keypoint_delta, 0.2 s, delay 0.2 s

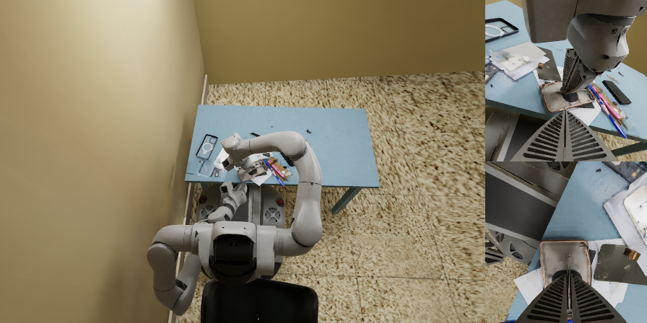R 27 1325 670, 24 96 12, -43 0 90, 4. L -1 1288 569, 31 57 76, 89 -45 -2, 0. Camera 1354, 0 88 48, 100 1 0

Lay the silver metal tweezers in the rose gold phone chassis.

R498502499497500503500500495 L500500500
